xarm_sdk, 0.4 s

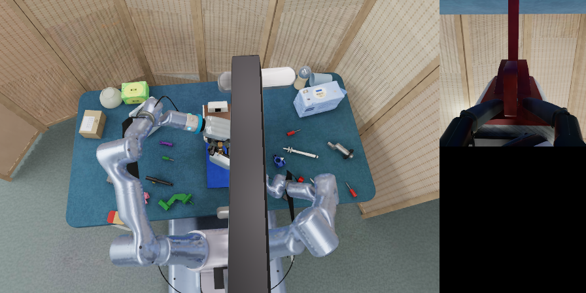R 426 -6 156, 99 -5 -9, 5 100 0, 20, tips 3 77 130, 5 121 137, -7 87 84, -25 86 81, -44 91 80. L 377 -6 239, -19 0 -98, -4 -100 1, 17, tips -1 73 134, 1 115 141, 11 83 87, 29 84 82, 48 90 80. Camera -38 22 1253, 37 -2 -93, -8 -100 -1
right.set_servo_cartesian([426.3, -5.7, 156.5, -177.3, 85.0, 179.8])
right.set_gripper_position(169)
right.move_thumb(3.0, 76.8, 130.2)
right.move_index(5.2, 121.2, 137.0)
right.move_middle(-6.9, 86.8, 83.7)
right.move_ring(-25.1, 86.2, 80.7)
right.move_little(-44.3, 91.0, 80.2)
left.set_servo_cartesian([377.5, -5.9, 238.9, 179.6, 10.8, -2.6])
left.set_gripper_position(144)
left.move_thumb(-0.5, 72.6, 134.4)
left.move_index(1.1, 114.6, 141.5)
left.move_middle(11.1, 82.8, 87.0)
left.move_ring(29.0, 83.6, 82.3)
left.move_little(47.7, 89.6, 80.0)

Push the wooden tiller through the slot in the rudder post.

right.set_servo_cartesian([405.4, -4.2, 156.7, -176.9, 84.6, 180.3])
right.set_gripper_position(226)
right.move_index(5.3, 120.4, 136.7)
left.set_servo_cartesian([398.6, -6.6, 238.2, 179.6, 10.5, -2.6])
left.set_gripper_position(0)
left.move_thumb(-0.5, 72.4, 134.5)
left.move_index(1.2, 114.3, 141.3)
